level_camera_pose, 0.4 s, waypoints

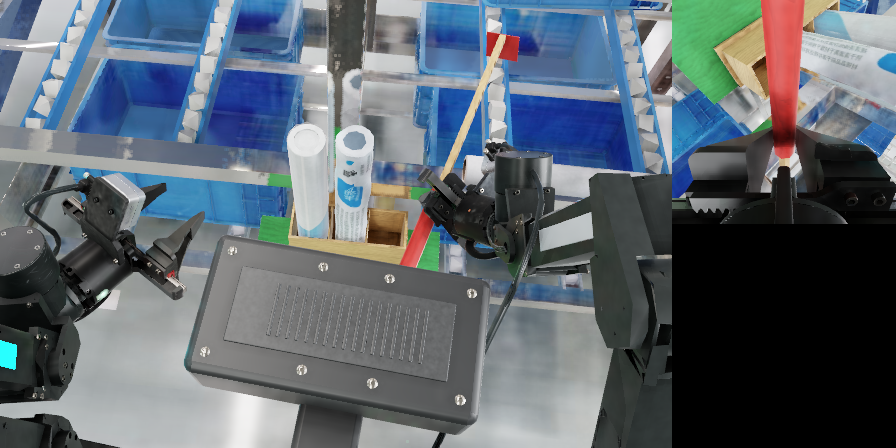R 128 809 399, -43 72 54, -68 -66 33, 20. L -180 678 333, 60 25 76, -79 1 61, 55. Camera 767, 0 91 42, 100 0 0
R532702350457572554432434533020 L455669333560525576421501561055

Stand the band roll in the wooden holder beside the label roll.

R532703352457570557432433530000
